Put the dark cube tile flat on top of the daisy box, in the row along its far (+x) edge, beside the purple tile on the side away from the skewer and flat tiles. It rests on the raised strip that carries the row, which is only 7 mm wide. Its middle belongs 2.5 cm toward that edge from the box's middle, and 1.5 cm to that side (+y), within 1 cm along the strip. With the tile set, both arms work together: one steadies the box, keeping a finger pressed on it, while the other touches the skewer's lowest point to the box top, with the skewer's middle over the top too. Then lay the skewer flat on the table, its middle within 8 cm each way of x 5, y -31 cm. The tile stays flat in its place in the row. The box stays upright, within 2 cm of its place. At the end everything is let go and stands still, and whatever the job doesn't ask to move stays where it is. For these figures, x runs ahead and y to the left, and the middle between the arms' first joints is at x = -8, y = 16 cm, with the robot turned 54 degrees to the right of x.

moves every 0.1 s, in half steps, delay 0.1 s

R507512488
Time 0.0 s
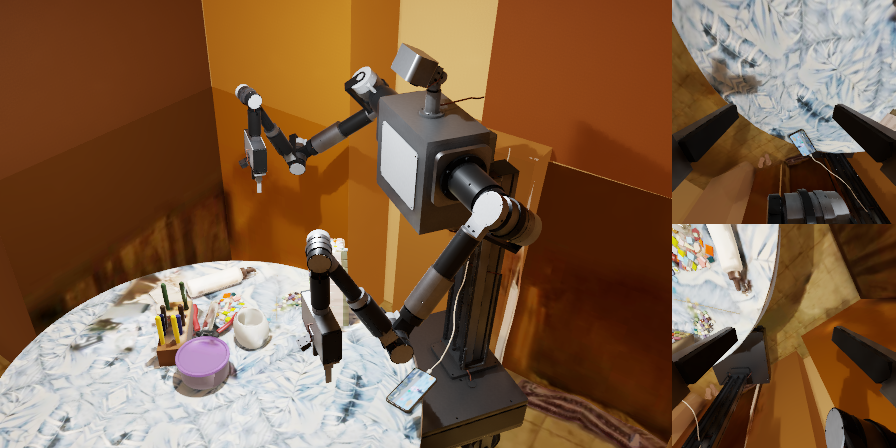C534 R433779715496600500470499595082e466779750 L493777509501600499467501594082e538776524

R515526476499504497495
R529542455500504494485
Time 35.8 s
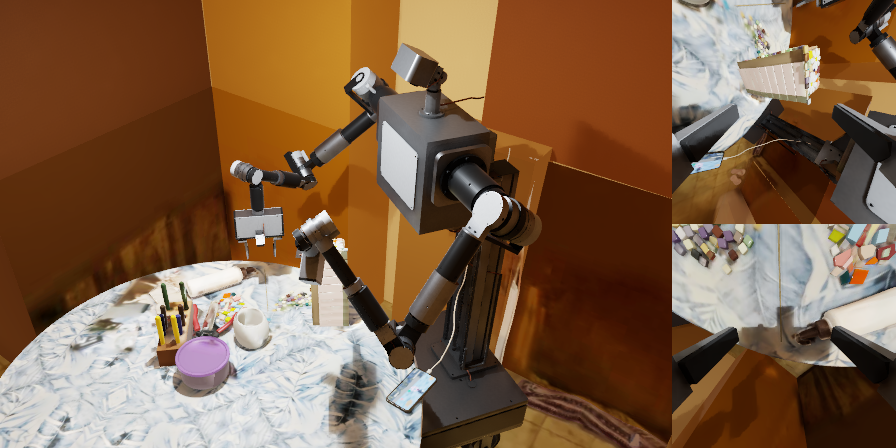C534 R439820669500600501401500486080e475787738 L492764593514571569514430570081e539773515

hold
hold
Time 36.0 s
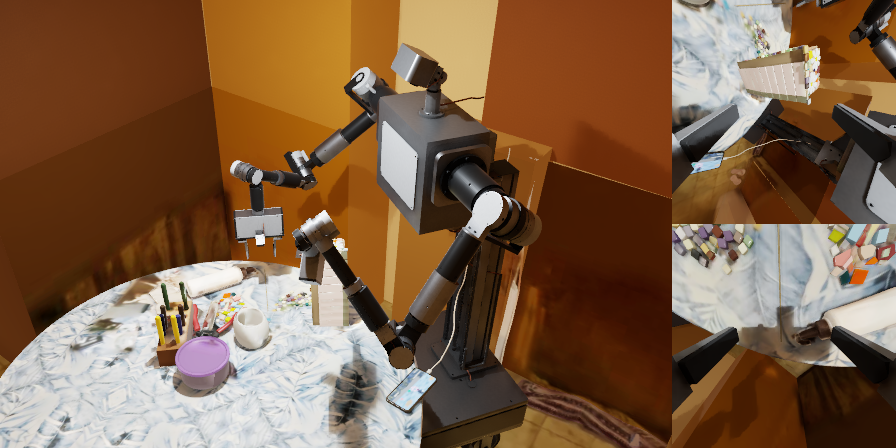C534 R439820669500600501401500486080e475787738 L492764593514571569514430570081e539773515

hold
hold
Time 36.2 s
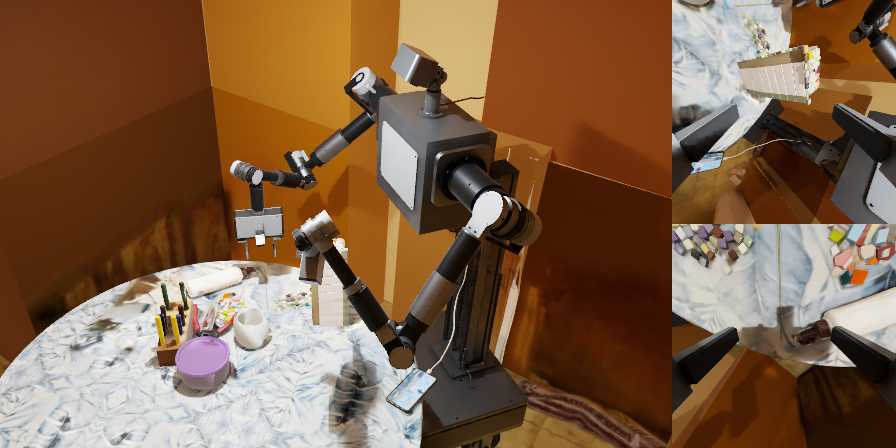C534 R439820669500600501401500486080e475787738 L492764593514571569514430570081e539773515

done
